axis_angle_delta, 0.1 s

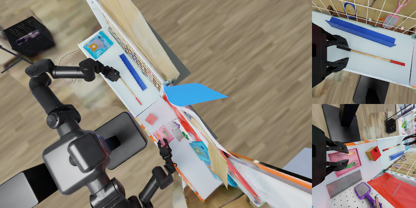R 364 -222 67, 14 60 -79, 98 -20 3, 25. L 334 441 73, 17 -8 -98, -93 -34 -13, 41. Camera 418 -52 1194, 6 10 -99, 84 -55 0

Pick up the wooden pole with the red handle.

right position: 0.1 0.7 -0.6; rotation: -0.21 0.12 0.97 4.2; gripper: 2.5
left position: 0.3 0.6 -0.8; rotation: 0.51 0.57 -0.64 4.7; gripper: 4.0
